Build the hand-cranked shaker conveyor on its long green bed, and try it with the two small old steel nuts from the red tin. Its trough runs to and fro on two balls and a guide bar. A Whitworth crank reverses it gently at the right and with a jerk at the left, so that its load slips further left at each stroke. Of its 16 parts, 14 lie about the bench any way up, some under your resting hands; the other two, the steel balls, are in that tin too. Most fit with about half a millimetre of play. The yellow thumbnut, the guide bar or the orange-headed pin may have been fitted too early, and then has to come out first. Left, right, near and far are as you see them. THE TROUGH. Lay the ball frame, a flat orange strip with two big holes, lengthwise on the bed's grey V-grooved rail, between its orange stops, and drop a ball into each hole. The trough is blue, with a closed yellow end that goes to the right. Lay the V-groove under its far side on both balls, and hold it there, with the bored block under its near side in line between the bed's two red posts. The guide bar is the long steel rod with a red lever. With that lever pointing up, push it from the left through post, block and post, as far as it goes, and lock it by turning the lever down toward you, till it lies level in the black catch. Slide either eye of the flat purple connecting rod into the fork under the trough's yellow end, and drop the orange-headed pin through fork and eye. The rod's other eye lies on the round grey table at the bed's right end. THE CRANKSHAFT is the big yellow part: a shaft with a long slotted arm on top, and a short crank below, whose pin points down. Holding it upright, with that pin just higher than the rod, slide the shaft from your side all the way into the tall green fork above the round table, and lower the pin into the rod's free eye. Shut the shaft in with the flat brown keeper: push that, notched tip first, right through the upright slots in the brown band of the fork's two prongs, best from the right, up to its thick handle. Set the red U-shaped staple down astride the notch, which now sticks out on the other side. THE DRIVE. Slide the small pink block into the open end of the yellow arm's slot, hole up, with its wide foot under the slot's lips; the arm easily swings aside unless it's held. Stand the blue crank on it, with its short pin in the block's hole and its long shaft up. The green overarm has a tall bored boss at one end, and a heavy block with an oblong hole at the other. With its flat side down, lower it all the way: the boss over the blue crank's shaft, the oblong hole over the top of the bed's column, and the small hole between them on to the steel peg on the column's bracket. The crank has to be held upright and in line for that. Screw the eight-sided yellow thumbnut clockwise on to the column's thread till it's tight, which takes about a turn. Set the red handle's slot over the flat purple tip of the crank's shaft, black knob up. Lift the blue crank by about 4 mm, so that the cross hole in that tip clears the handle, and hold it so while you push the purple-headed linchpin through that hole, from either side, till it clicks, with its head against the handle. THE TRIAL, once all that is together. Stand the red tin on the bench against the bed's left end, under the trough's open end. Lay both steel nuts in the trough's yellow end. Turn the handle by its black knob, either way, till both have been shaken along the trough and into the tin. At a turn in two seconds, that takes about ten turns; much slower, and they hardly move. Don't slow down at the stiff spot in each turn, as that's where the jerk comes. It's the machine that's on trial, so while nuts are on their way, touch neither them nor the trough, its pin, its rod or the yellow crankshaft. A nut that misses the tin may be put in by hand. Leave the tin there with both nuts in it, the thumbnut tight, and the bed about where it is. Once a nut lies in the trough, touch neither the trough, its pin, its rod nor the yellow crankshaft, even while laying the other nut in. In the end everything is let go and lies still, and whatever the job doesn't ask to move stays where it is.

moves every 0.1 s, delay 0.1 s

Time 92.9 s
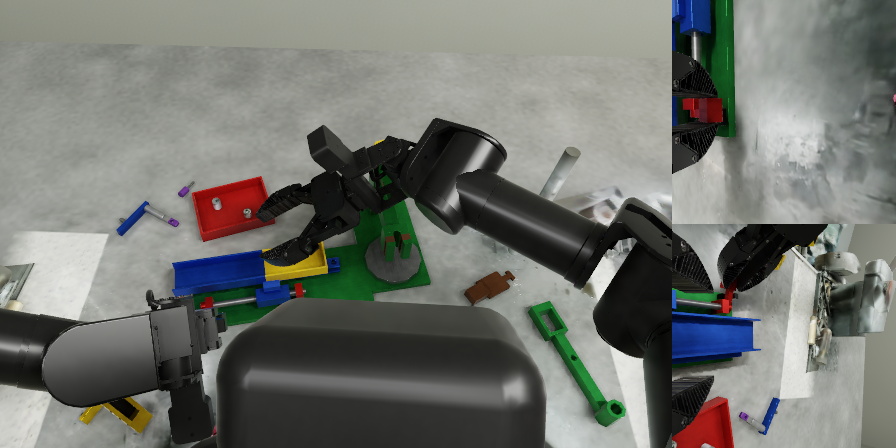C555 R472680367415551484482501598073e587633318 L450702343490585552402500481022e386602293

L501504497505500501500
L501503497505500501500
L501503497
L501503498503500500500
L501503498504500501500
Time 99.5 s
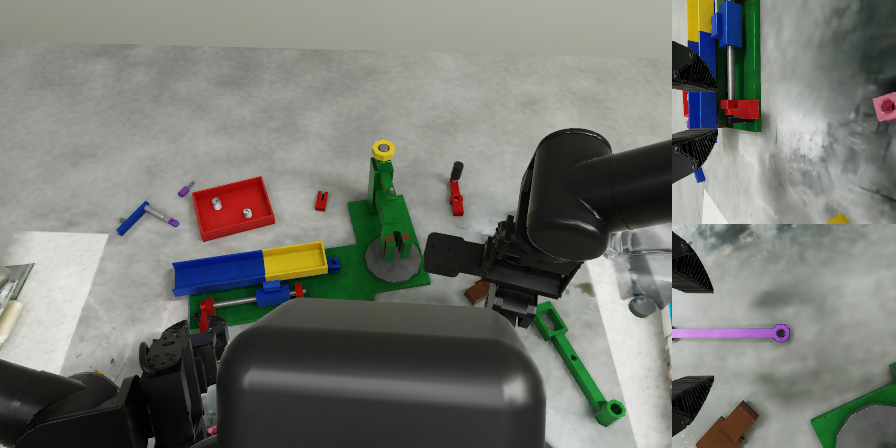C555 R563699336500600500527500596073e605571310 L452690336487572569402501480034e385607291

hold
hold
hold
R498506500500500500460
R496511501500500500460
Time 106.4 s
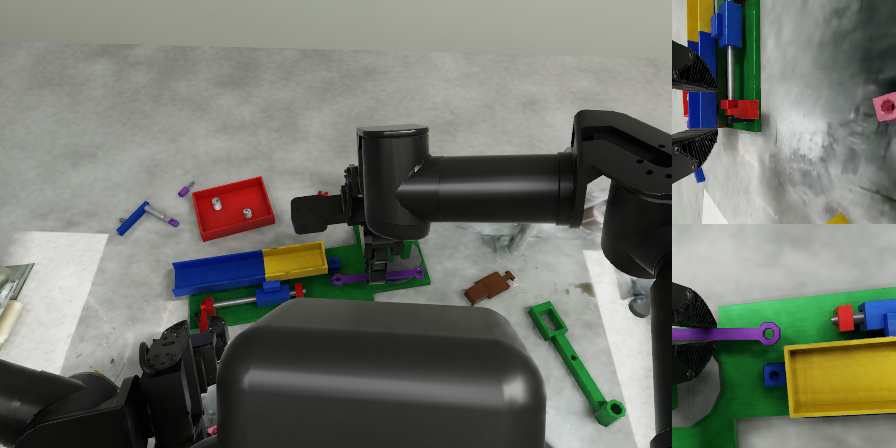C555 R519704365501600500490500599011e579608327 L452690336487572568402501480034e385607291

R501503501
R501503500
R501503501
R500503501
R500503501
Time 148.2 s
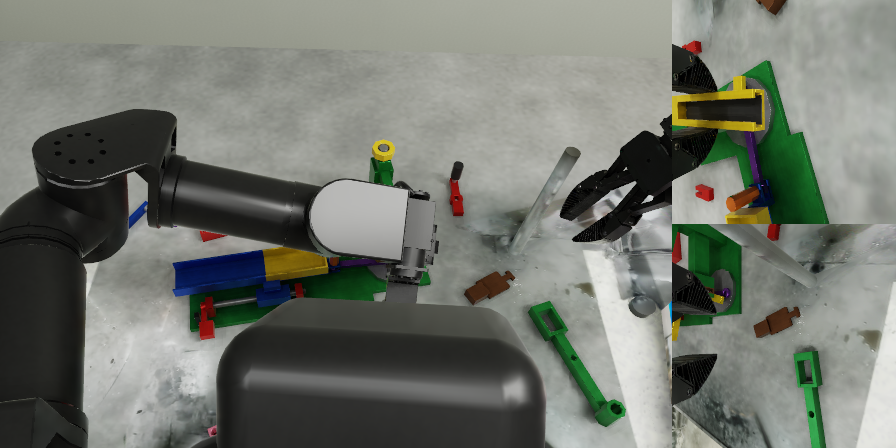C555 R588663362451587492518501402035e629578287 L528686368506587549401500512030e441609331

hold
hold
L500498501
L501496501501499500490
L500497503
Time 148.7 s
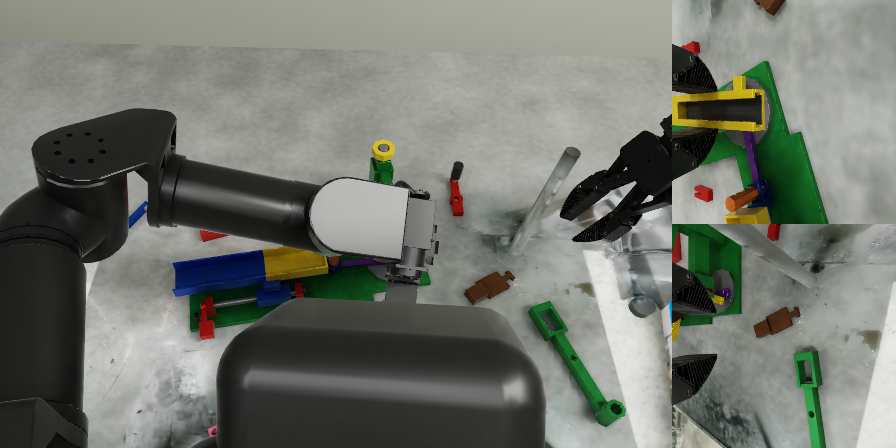C555 R588663362451587492518501402035e629578287 L528686368506587549401499512030e441609331

L499498505
L499499507
L498499509
L500500500500500500490
L500500500
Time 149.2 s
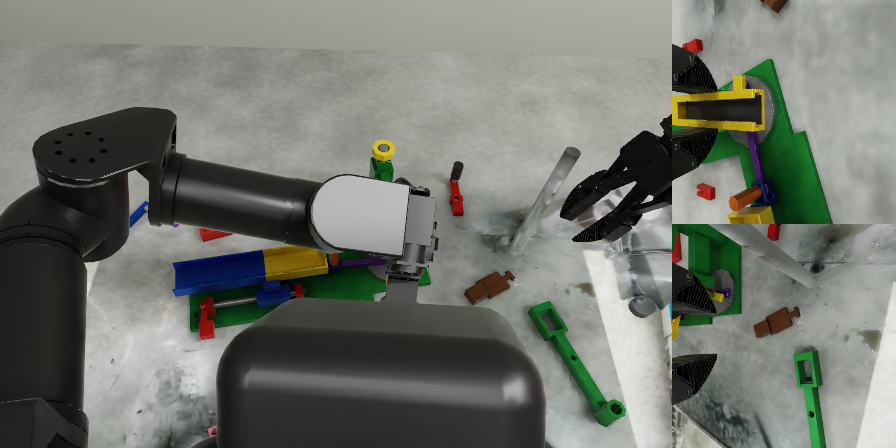C555 R588663362451587492518501402035e629578287 L528686370505587549401499512030e442608331

hold
L500500502
hold
hold
hold
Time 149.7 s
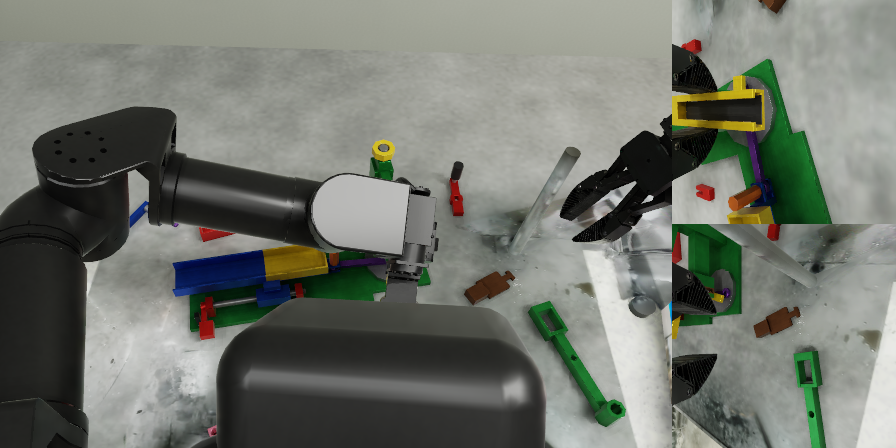C555 R588663362451587492518501402035e629578287 L528686369505587548401499512030e442608331

hold
hold
hold
hold
hold
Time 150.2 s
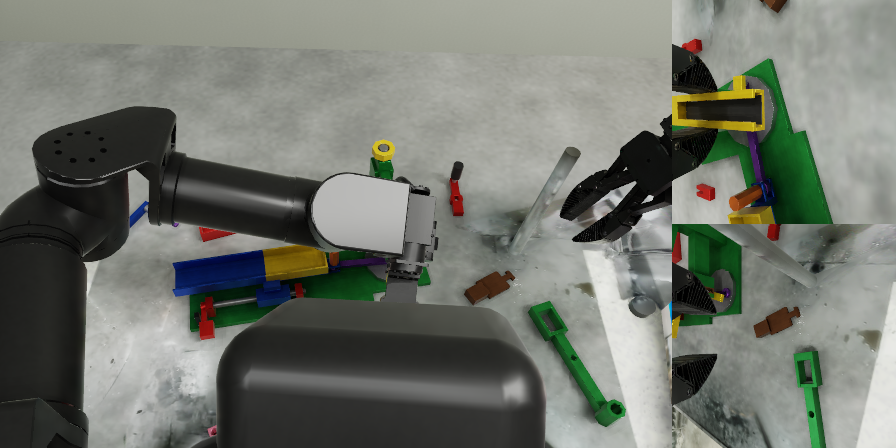C555 R588663362451587492518501402035e629578287 L528686370505587549401499512030e442608331

L501499497501499500490
L502499494502498500490
L502501493
L501501495
hold
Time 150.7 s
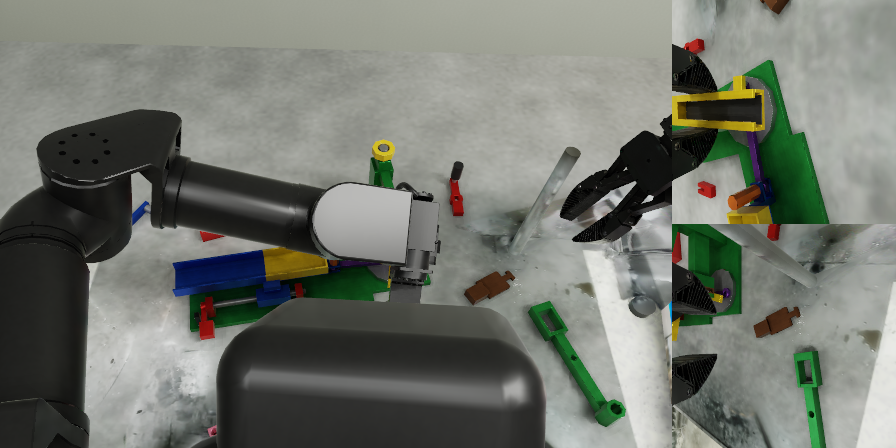C555 R588663362451587492518501402035e629578287 L528685368504586550401499510030e442609331

hold
hold
hold
hold
hold
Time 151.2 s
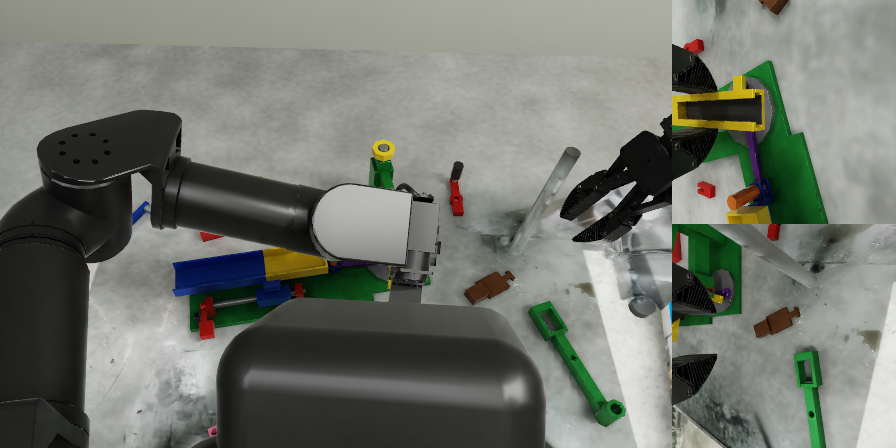C555 R588663362451587492518501402035e629578287 L528685368504586550401499510030e442609331

hold
hold
hold
hold
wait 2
L500500503
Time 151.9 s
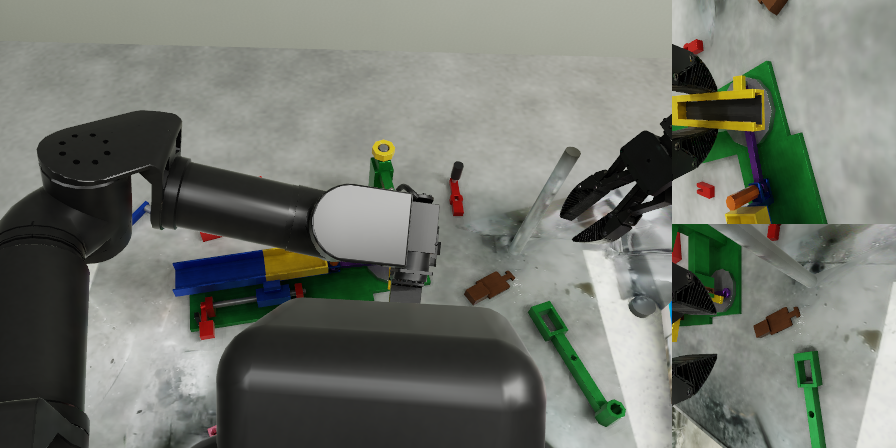C555 R588663362451587492518501402035e629578287 L528685368504586550401499511030e442609331

L499500505
L499499506
L499499507
L498498508
L498498508
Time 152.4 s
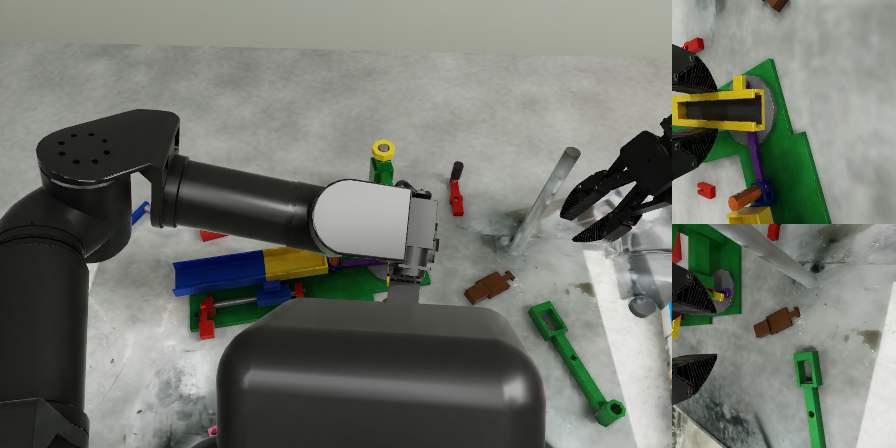C555 R588663362451587492518501402035e629578287 L528686370505587550401499511030e442609331

L499498508
L499498508
L499498505e499504499
L499498503e499504499
hold
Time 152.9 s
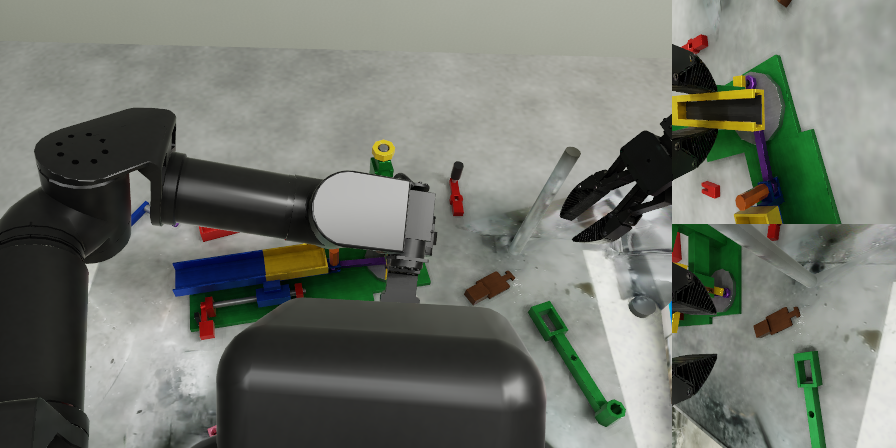C555 R588663362451587492518501402035e629578287 L528686372504586550401499511030e442609331

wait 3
L500502501
L500504501
L500506502
L500506502
L500504501
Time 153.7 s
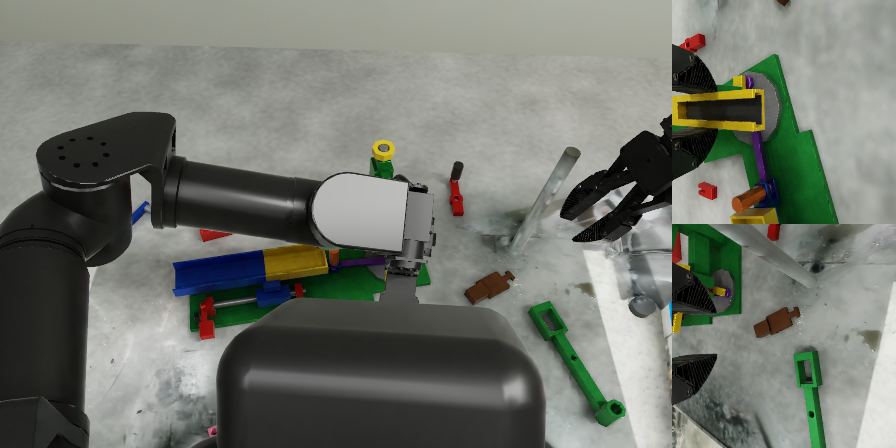C555 R588663362451587492518501402035e629578287 L527687372505587550401499511030e442610330

hold
hold
hold
L500500501500500500521
L500500501500500500521
L499501501500500501517
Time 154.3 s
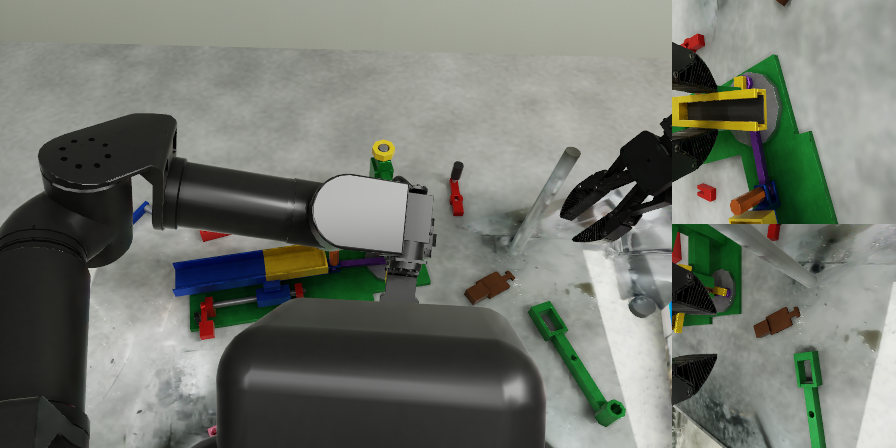C555 R588663362451587492518501402035e629578287 L528688373505586550401500511038e442611330

L499501500500500501507
hold
hold
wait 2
L500494495
L500487492
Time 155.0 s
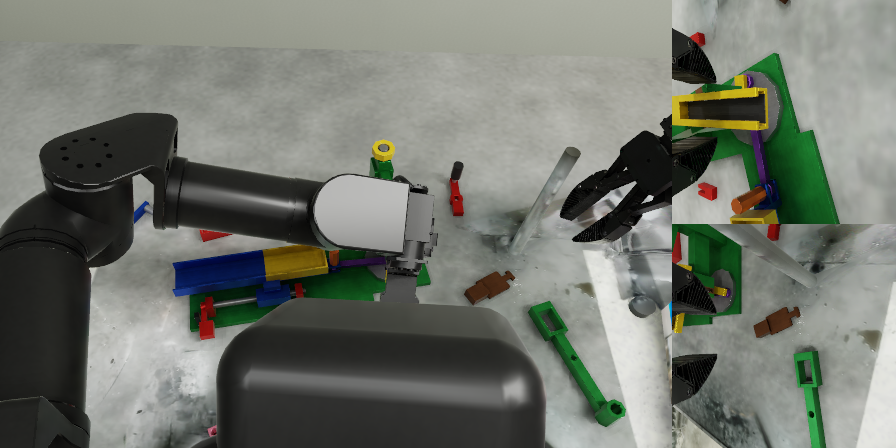C555 R588663362451587492518501402035e629578287 L527687373504586550401499511049e442610331

L501477490
L500472491
L501469494
L500468498
L500480501
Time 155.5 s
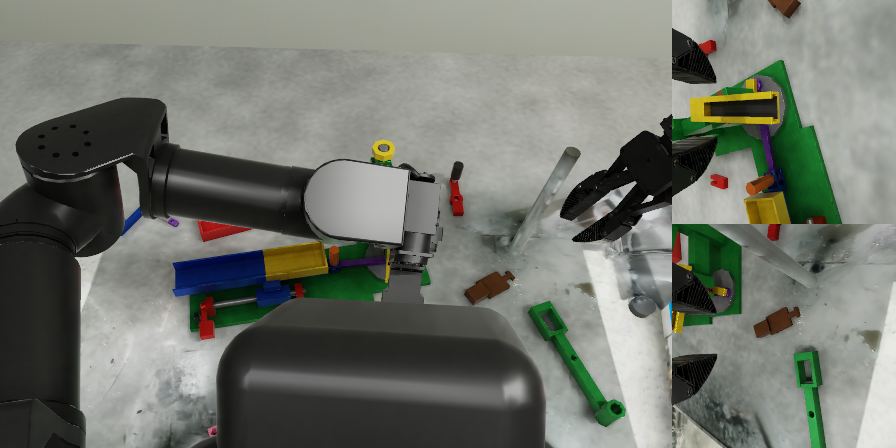C555 R588663362451587492518501402035e629578287 L527675368504587550401498511049e440606331

L501492502
hold
hold
L494494507
L488488514
L481496523
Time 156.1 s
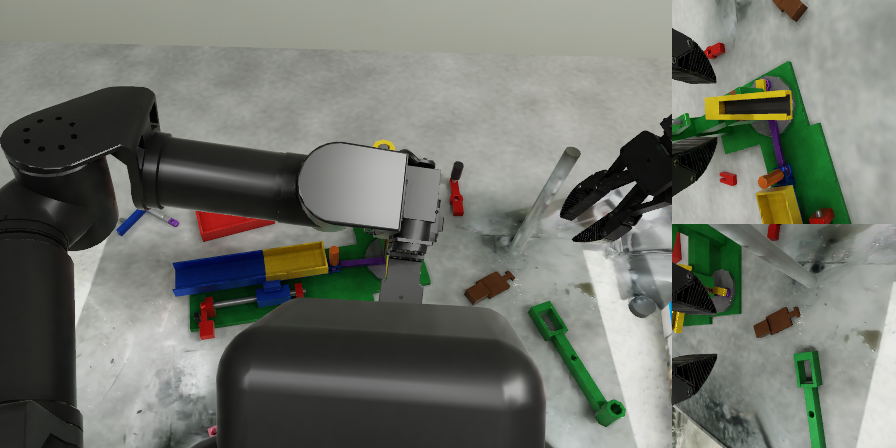C555 R588663362451587492518501402035e629578287 L525671371504587550401498511049e438603330

L479508526
L477515525
L477517524500500499488
L476518525500500499488
L475518525499499500491
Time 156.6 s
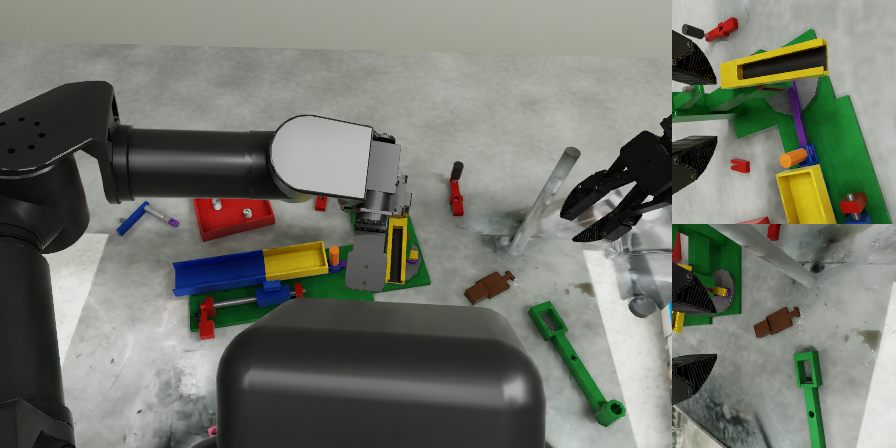C555 R588663362451587492518501402035e629578287 L517676382506586550401500512044e432603329

L476517524
L476517525
L476518524
L476518524
L475518525500500500500
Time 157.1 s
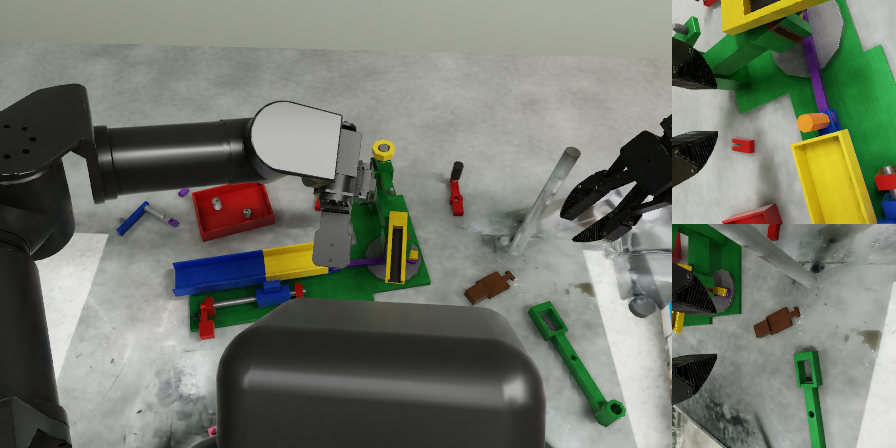C555 R588663362451587492518501402035e629578287 L506684396507586550401501512039e429604328

L475518524
L478518522
L483516518
L488514514
L491512511
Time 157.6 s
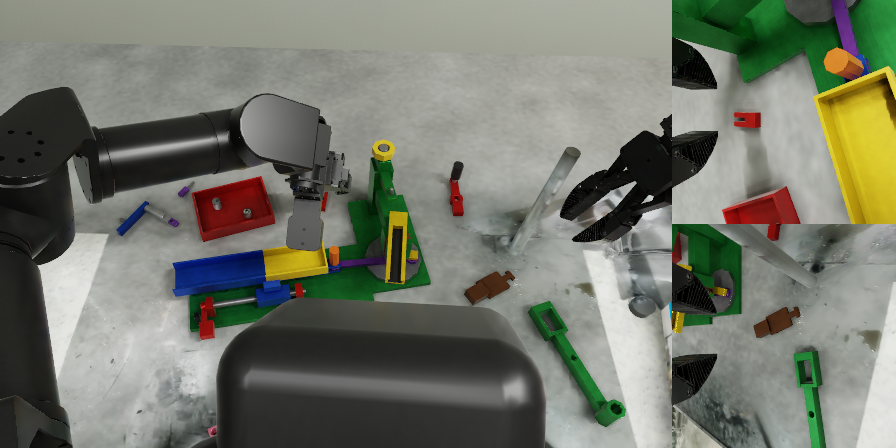C555 R588663362451587492518501402035e629578287 L497691406507586550401501512039e429606328

L494508506
L497508504
L499509504
L499510504
L499509504
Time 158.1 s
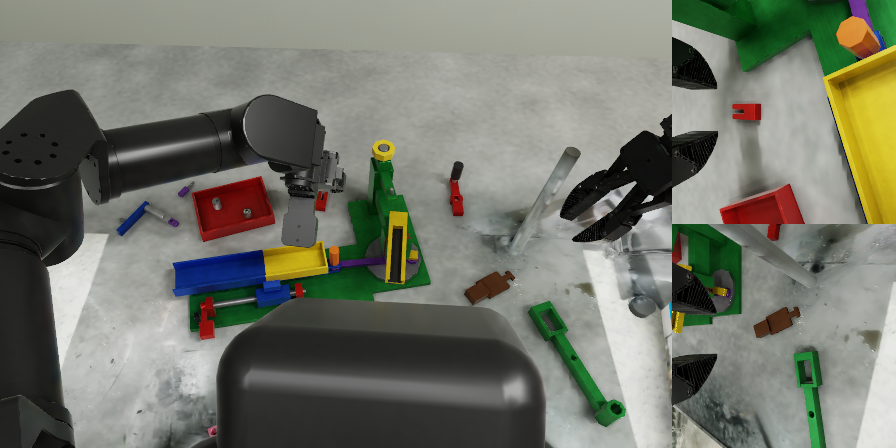C555 R588663362451587492518501402035e629578287 L495695410507586550401501512039e431607329

L499508504
L499508503
L499507502
L499505501
L499503500
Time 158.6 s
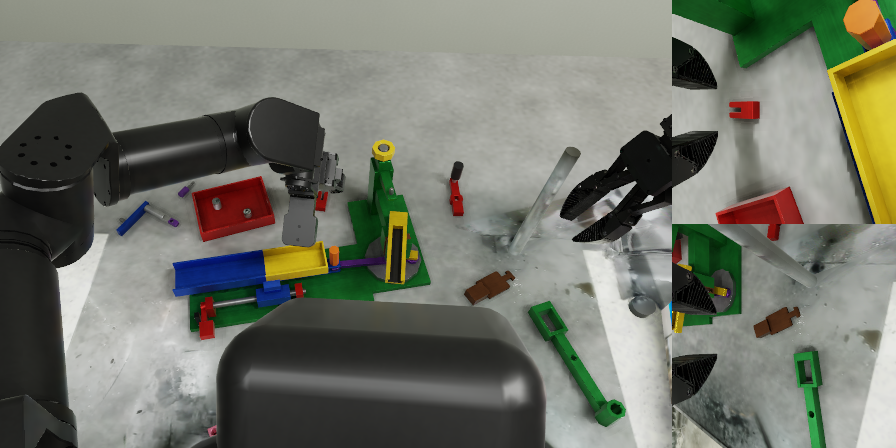C555 R588663362451587492518501402035e629578287 L495697411507586550401501512039e433609329

L500502499
L500502499
L500502499
L500502499
L500502499
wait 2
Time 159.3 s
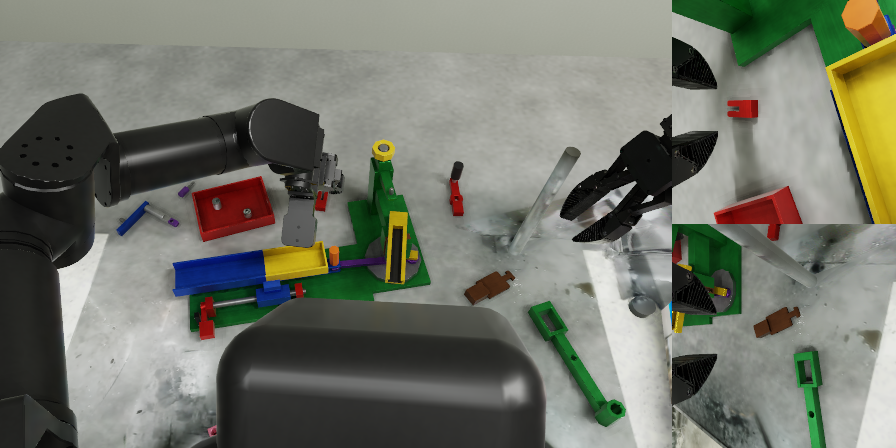C555 R588663362451587492518501402035e629578287 L495698411506586550401500512039e433609329

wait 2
R497503501499500498500e497498504
R488510502499499495500e491494510
R476520503499498490500e484490519
R467531500499496486500e476487526
R461538497501493482500e468486532
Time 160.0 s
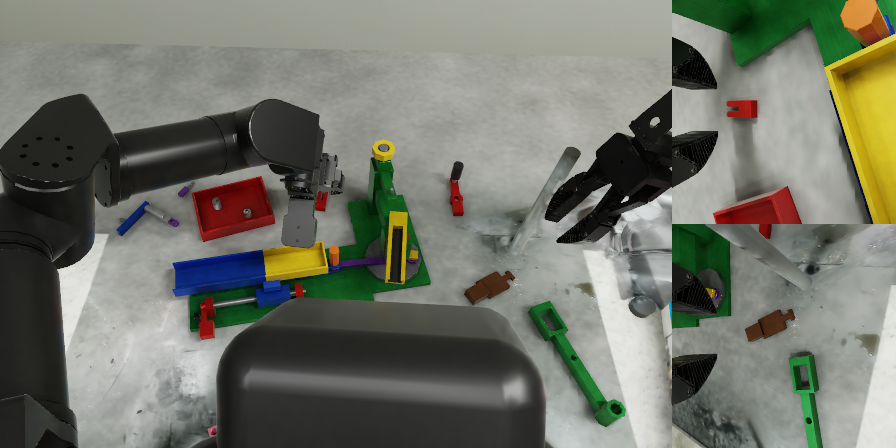C555 R583668365460591491518499402035e624575293 L495698411506586550401500512039e433609329

R461545491502491479500e461487535
R461547486504489479500e455490536
R464546483506486479500e452494535
R468541481507484480500e451499532
R471535481507483483500e454502527
